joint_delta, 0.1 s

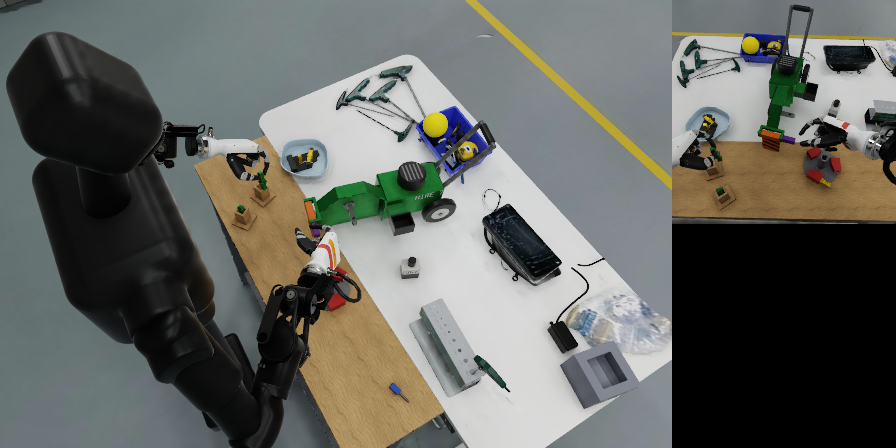R joints 10 -15 55 110 -71 4 -38, 325 -3 205, -4 99 -9, 93 0 -37, 29, tips -41 126 185, -44 176 203, -47 126 145, -65 132 133, -87 137 128. L joints 11 49 -49 -116 94 24 24, 311 215 151, 30 -77 -56, 95 31 8, 11, tips 36 113 196, 39 161 207, 41 119 149, 61 124 139, 84 127 136. Camera 92 -569 1270, 24 44 -86, 87 -49 0

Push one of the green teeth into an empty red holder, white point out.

R518492488498521483499496t500500500 L488461477478472455505489i500500500m500500500r500500500
